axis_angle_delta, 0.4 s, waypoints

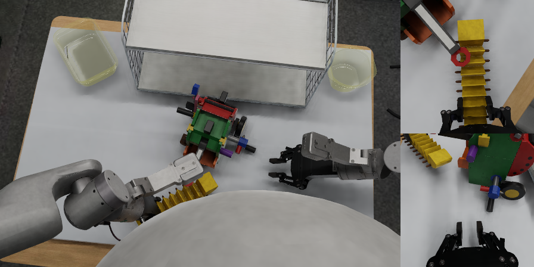R 365 -100 40, 1 83 -55, 100 1 4, 23. L 247 133 61, 15 -28 -95, -80 -60 6, 35. Camera 96 34 1021, 32 4 -95, 11 -99 0

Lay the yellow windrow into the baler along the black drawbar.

right position: 0.0 0.0 0.0; rotation: -0.95 0.27 -0.18 0.1; gripper: 2.4
left position: 1.3 3.0 0.9; rotation: 0.54 -0.53 0.66 6.2; gripper: 2.2
